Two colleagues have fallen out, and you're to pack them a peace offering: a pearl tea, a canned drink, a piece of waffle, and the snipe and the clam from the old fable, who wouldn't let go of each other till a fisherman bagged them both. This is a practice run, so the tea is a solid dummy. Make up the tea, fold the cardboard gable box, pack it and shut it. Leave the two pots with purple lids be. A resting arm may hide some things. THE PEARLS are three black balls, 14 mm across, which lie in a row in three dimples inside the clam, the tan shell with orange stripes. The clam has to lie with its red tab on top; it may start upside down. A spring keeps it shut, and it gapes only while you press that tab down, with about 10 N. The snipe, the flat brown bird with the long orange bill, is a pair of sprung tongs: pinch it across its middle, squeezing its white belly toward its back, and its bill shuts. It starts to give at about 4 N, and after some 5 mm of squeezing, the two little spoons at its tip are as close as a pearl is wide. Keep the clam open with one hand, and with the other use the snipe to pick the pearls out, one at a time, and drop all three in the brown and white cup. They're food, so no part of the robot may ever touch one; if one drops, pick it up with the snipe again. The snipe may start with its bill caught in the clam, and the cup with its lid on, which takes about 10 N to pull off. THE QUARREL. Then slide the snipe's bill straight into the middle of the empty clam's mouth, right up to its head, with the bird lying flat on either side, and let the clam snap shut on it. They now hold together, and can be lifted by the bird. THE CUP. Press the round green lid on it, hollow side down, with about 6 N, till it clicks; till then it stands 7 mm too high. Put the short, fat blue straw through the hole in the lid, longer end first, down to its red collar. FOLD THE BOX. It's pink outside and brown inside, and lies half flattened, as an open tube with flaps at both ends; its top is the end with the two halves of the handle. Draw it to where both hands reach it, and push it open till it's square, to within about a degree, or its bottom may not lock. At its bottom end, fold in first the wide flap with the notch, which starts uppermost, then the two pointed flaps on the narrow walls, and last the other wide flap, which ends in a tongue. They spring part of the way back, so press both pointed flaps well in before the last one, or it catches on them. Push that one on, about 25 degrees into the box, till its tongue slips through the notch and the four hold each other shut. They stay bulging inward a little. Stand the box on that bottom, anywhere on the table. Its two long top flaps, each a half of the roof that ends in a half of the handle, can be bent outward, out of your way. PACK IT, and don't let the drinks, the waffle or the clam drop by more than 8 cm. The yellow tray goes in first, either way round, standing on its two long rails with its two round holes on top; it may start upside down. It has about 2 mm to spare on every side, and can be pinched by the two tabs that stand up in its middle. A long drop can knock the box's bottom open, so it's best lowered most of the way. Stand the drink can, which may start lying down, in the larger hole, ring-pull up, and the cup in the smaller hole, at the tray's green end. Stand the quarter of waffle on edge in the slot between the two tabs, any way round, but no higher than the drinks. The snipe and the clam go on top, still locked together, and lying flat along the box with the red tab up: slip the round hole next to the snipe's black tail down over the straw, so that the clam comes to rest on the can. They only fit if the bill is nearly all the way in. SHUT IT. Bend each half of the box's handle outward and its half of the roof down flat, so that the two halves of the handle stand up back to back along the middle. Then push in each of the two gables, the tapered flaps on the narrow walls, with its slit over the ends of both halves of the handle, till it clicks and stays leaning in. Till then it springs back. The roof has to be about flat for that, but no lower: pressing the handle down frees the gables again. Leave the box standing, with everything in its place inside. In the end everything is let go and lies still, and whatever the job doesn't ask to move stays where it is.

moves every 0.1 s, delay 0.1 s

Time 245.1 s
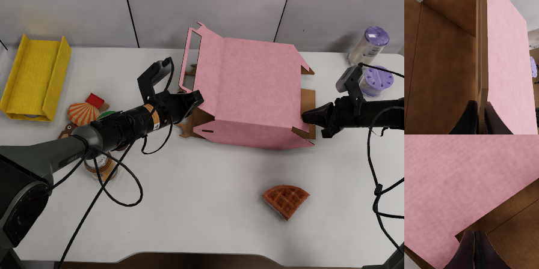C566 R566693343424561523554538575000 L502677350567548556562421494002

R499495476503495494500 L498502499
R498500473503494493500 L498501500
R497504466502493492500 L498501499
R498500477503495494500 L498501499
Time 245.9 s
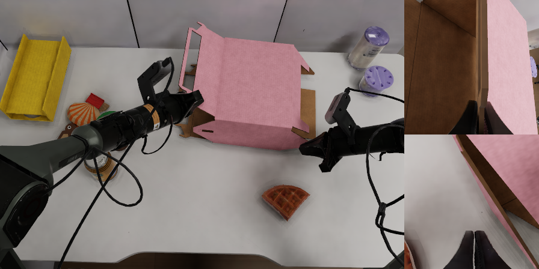C566 R565701326429570510547536581000 L502677350567548556562421494002

R506511537501499506500 L498501499
R505499536503500506500 L498501500
R494492536502501509500 L498501500
R485489537502501512500 L498501500
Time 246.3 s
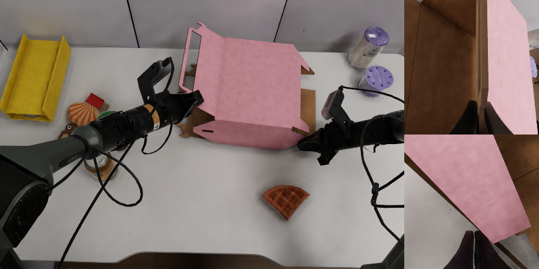C566 R567709333427568507544538581000 L502677350567548556562421494002

R486488533502502510500 L498502500
R476487529503502512500 L498501500
R467485527503502513500 L500501498
R462484523504502514500 L502501497
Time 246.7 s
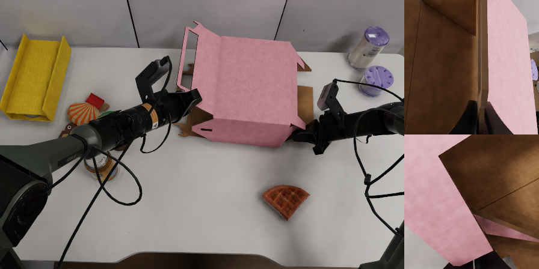C566 R564711340422563506541542581000 L501677351567548557562421495002

R461481518505502514500 L504501496
R488479513506502511500 L505501495
R512477510506502507500 L506501494
R531477508506502505500 L507500494501503500499
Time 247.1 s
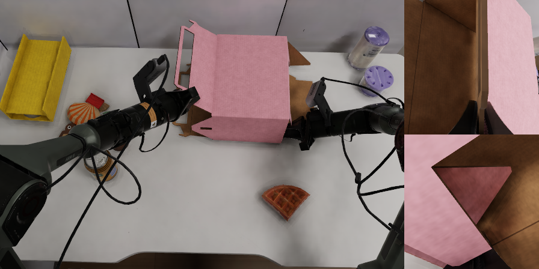C566 R555712344417555508538544581000 L500677352566549558561421497002

R527479508505502503500 L506500494
R524465521512501499500 L504500496
R520451533519499496500 L502500497
R517435542524498493500 L502500497
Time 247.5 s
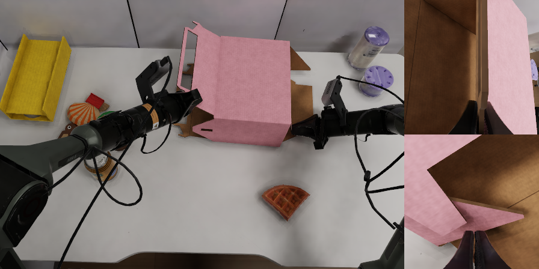C566 R563709345416553512539543582000 L502677351566549557561421496002

R515427544526498493500 L502500497
R513424540526499492500 L502500497
R511422536525499493500 L501500497
R510422534525499492500 L501500498
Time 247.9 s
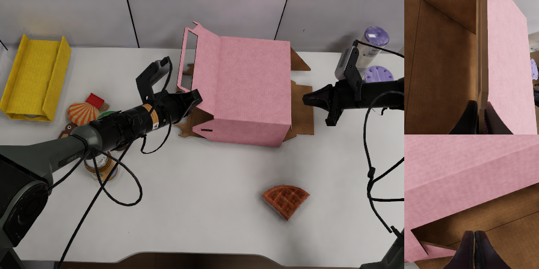C566 R569690359422557525539514591000 L502678350567548557561421495002

R509423535524499491500
R508437538522498490500
R507451540519498489500
R506464535515499490500
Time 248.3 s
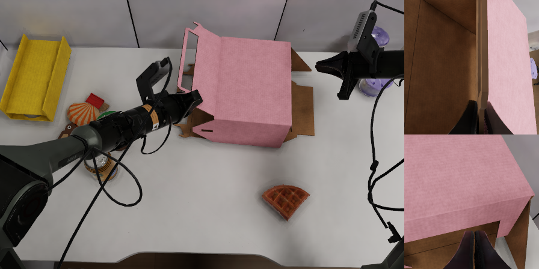C566 R572672371428559537537487592000 L502678350567548556561421495002

R505486534510499491500
R505503535506499491500
R505513537505499491500
R504520534503500492500
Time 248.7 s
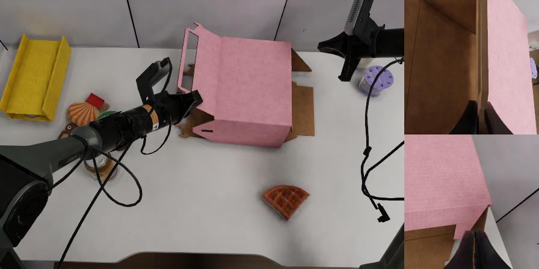C566 R574671382434563540531474592000 L502678350567548556561421495002

R503522530502501493500
R502523528502501494500
R502510520502501496500
R501511518502501496500
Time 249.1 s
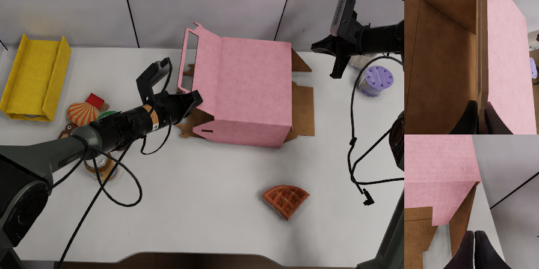C566 R575684390439569538526472592000 L502678350567548556561421495002

R501514519502501496500
R500521521502501495500
R500513515502501497500
R500514514502501497500
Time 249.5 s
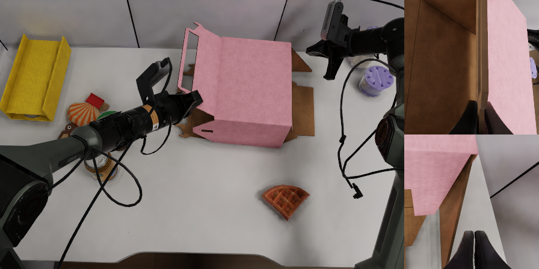C566 R575694395443573537524472593000 L502678350567548556561421495002

R500516515503501496500
R499521518503502495500
R499512514503502496500
R500503496498504502500
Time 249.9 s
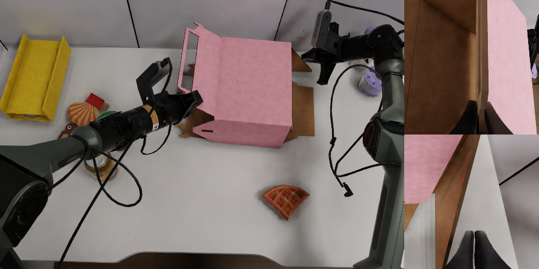C566 R575705398447577536521472593000 L502678350567548556561421495002

R501495479495505508500
R501489483497505508500
R497483481496506512500
R493478479494508515500
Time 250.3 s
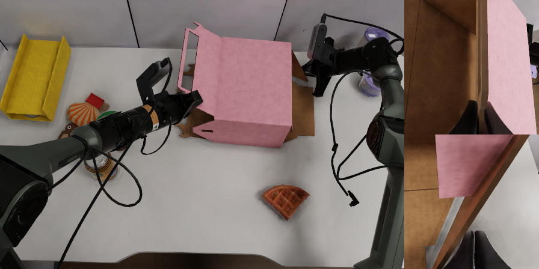C566 R573711390444577530525481595000 L502678350567548556561421495002

R483477477491508518500
R475477479489508520500
R467478487488508520500
R463478491487507521500
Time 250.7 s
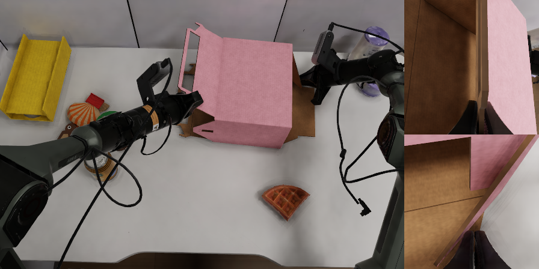C566 R571711383436572528537496593000 L502677350568548556561421494002

R460477497487506522500
R457478501487505522500
R482479501493504517500
R508479500500502511500
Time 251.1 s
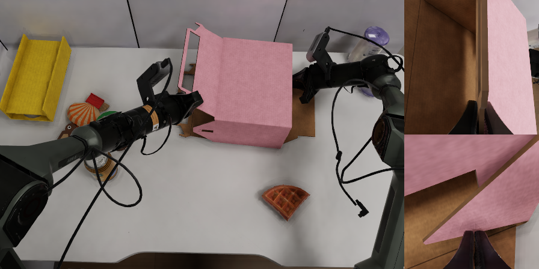C566 R562710381426563524544518588000 L502677350568548556561421494002

R528479498505502507500
R532475496500507505500
R532471495493512505500
R523465496489515505500
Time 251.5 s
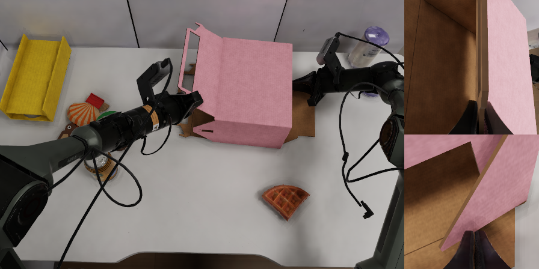C566 R568710378423559526547523585000 L502677350568548556561421494002

R517464496487517504500
R513467493486517503500
R513469494486518503500
R514471494486518503500
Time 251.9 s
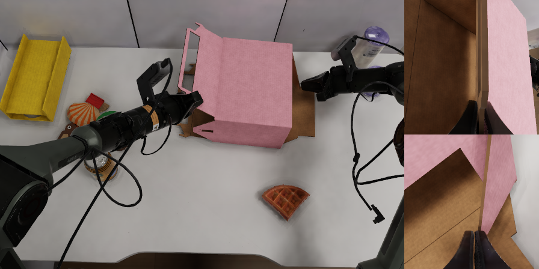C566 R572704374426561528559539571000 L502677350568548556561421494002

R516471494486519503500
R516472492486519503500
R516473491487520503500
R515474491487520503500
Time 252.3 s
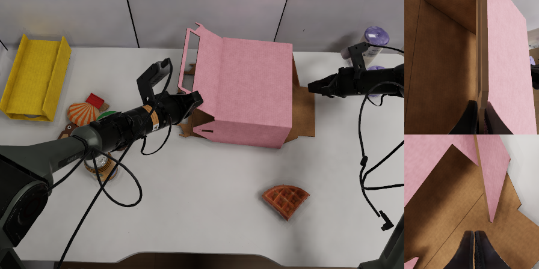C566 R575699370430565529569552550000 L502677350568548556561421494002

R515476491488520502500
R515477491488520503500
R514479491488520503500
R511481496493515502500
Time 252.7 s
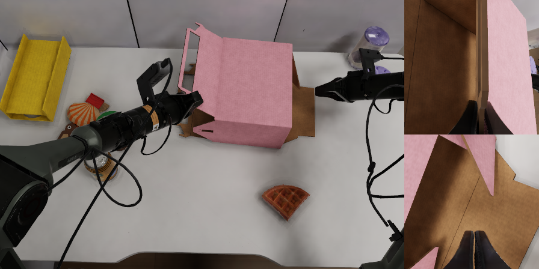C566 R578696364434568531575561526000 L502677350568548556561421494002

R511484497493513502500
R511485498494513502500
R511485497494513502500
R511487498494513501500
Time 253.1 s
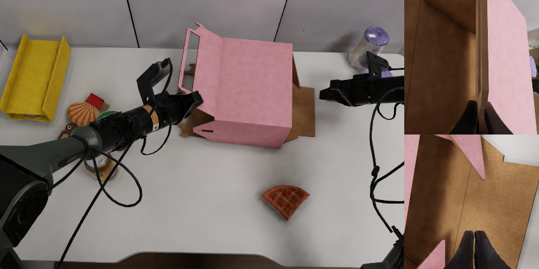C566 R579695361437571532576564508000 L502677350568548556561421494002

R510488499495512501500
R510490500495511502500
R510490500495511502500
R509488502498508501500
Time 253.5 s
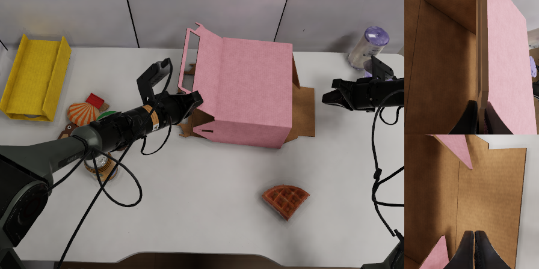C566 R581695359439573532575565496000 L502677350568548556561421494002

R507487503501505500500
R505485505503503500500
R505485506503503500500
R505485506503503500500
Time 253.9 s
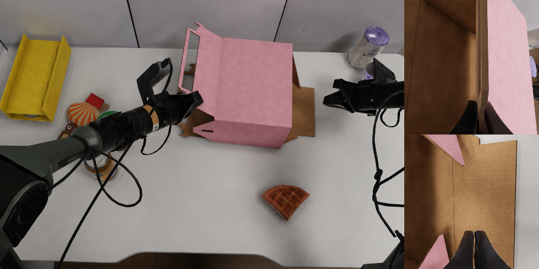C566 R582696358440573531574566489000 L502677350568548556561421494002

R505485506503502500500
R505485506504502500500
R505485506504502500500
R505485506504502500500
R504485506504502500500
R504485506504502500500
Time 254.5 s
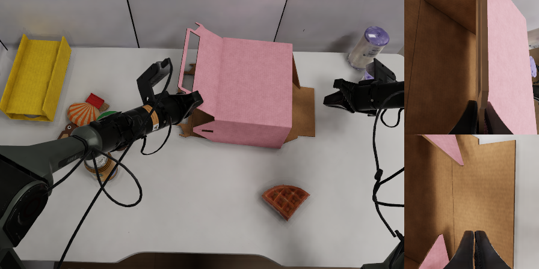C566 R582696358440573531574566489000 L502677350567548556561421494002

R503487505503502500500
R502489505503502500500
R502489505503502500500
R502489505
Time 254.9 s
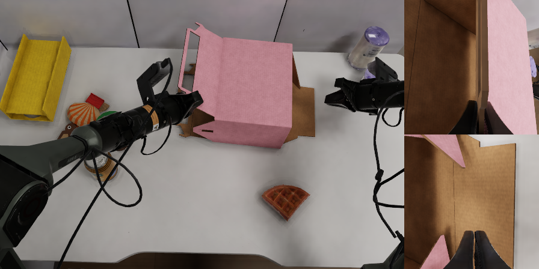C566 R582695358440573532575566489000 L502677350567548556561421494002

R502489505
R502490504
R502490504
R502490505
R502489505
R502489505
R502489505
R506501504497506502500
R509510503492511503500
R509511503492510503500
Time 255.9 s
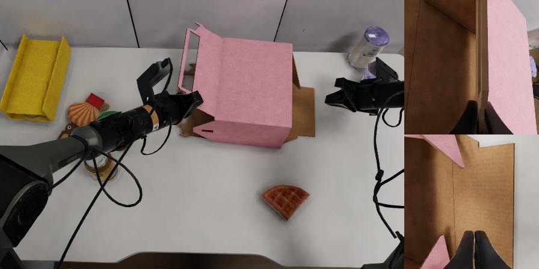C566 R583695358441574532574566486000 L502677350567548556561421494002

R508516503492509502500
R507516503494506501500
R507516504495505501500
R506514504495504501500
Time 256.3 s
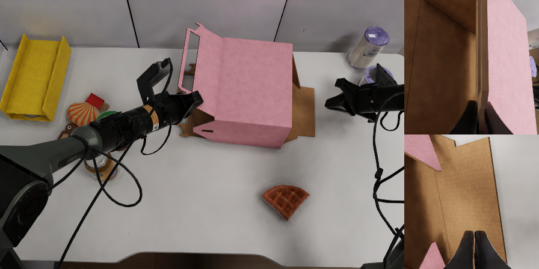C566 R584700358441575531570566474000 L502677350567548556561421494002

R506511504496504501500
R506509503497504501500
R505508503497503501500
R505508503498503500500
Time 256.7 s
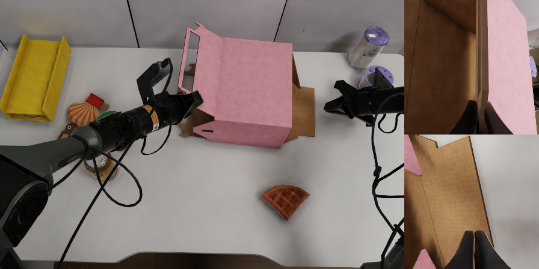C566 R585704358441575529568566468000 L502677350567548556561421494002

R505508504498503500500
R504506503498503500500
R504503503
R504501503
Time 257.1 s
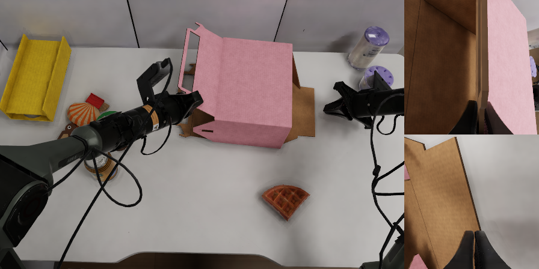C566 R585707358441576528567565465000 L502677350567548556561421494002

R504499504
R503499504
R503499503
R503500503
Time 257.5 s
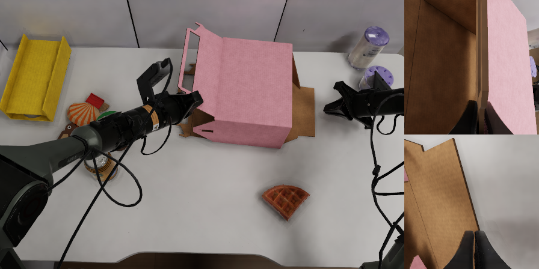C566 R585707358441576528567565464000 L502677350567548556561421494002

R503500503
R503499503
R503499503
R503499503
R503499503
R503499503
R502500502
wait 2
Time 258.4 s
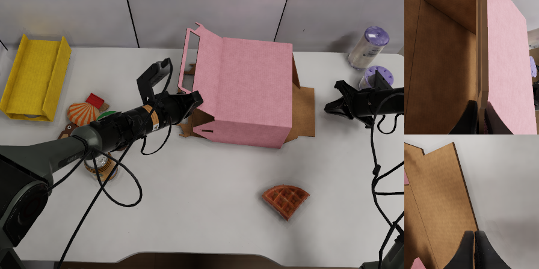C566 R586707359442576529567565464000 L502677350567548556561421494002

hold
R498485503503500499500 L500501500
R495471506506499497500 L500503500
R492458508508499496500 L500504500
R487461518508499496500 L500504500
R482471527508498496500 L500503500
R480478535508498496500 L501503499
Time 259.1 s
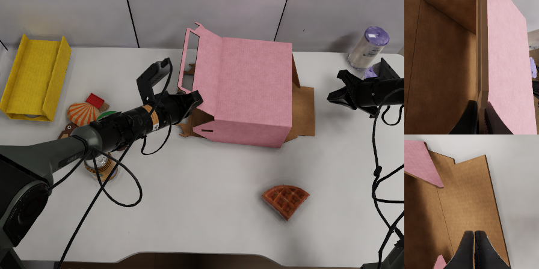C566 R584697363445576534570565469000 L502678350567548556561421494002

R485485527506498497500 L501503499
R484494527504499497500 L501504499
R481500530503499498500 L501504499
R478502536504499497500 L500504499
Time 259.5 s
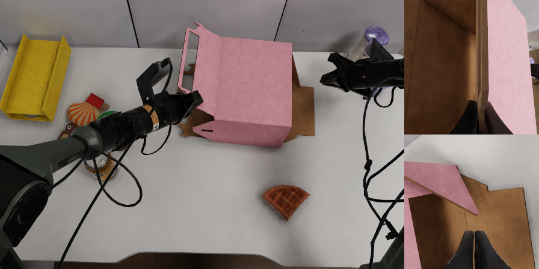C566 R580692373446575538572564475000 L502678350567548556561421494002

R482501526503499498500 L501503499
R486513521 L501504499
R489525518499499500500 L501504499
R489534520 L501503499
